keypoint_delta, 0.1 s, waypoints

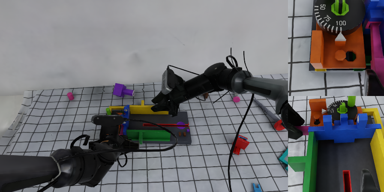R 23 470 406, -79 60 7, 9 1 100, 28. L -97 516 296, 6 75 66, 100 -2 -6, 21. Camera 577, -3 72 69, 100 4 0

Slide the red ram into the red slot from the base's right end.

R533492497511515502517517510 L501498496502501500494499500
